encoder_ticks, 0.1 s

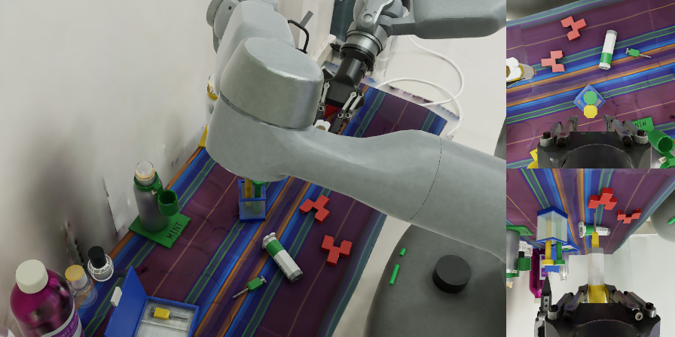R joints -40 39 -3 90 -141 -2 68, 395 -75 170, -2 96 -29, -100 -2 1, 25. L joints -46 -76 93 -82 3 -39 57, 493 13 162, 0 0 -100, 25 97 0, 37. Camera 141 676 1068, 29 -55 -78, -89 -46 0
1596,2490,2009,3076,439,2020,2827,25,1519,1186,3106,1115,2080,1603,2701,37

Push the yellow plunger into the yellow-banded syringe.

1596,2490,2009,3076,439,2020,2827,0,1534,1183,3109,1121,2095,1609,2691,38
